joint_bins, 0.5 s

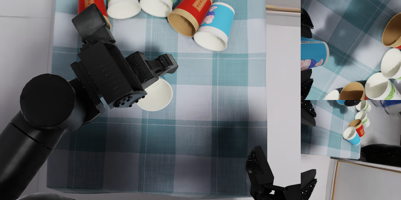R joints 58 -9 -5 -144 -5 26 4, 265 -233 173, 81 11 -58, 15 -99 2, 82. L joints -12 12 -33 -93 102 23 71, 388 -3 67, 21 -26 -94, 51 -80 33, 61. Camera 159 -11 932, 22 1 -98, 4 -100 0

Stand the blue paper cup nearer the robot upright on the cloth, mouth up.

128 128 128 128 128 128 128 255 111 126 133 158 192 100 148 171
